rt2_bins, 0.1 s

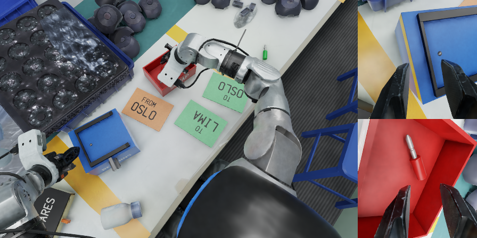R 354 -283 53, 49 7 -87, 86 13 49, 29. L 374 89 127, 22 -53 -82, -58 -75 32, 30. Camera 102 10 690, 18 -25 -95, -82 -57 0

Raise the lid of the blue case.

0 128 128 130 128 128 128 163 128 128 128 128 128 128 162
